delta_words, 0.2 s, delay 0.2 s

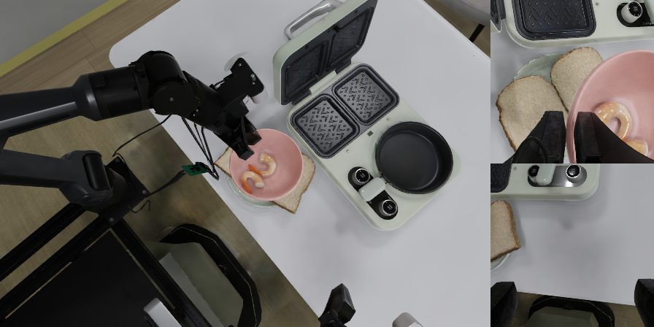R 169 515 -90, 24 83 51, 69 22 -69, 82. L 10 574 213, 54 84 -1, 41 -27 -87, 5. Camera 770, 0 97 26, 100 0 0

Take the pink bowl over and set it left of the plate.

R right 3 down 3 away 2 tipnear 1 open 1 L left 43 down 9 away 40 tipnear 1 ccw 6 tipleft 2 close 5
